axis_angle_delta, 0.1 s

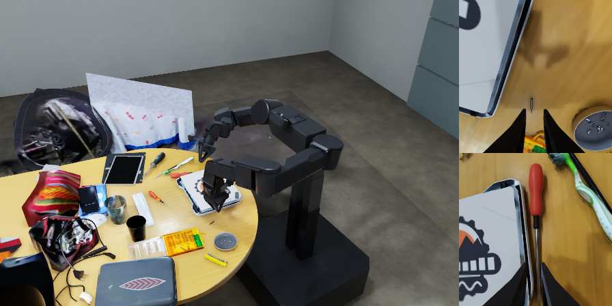R 436 -296 69, 51 12 -85, -20 -94 -26, 15. L 544 52 69, -10 -3 -99, -29 96 0, 19. Base. Camera 1184 1235 1272, -42 -71 -56, -86 51 0

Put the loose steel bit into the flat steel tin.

right position: 0.0 0.0 0.0; gripper: 1.6
left position: 0.0 0.0 0.0; gripper: 2.1
base: 0.9 0.0 0.3
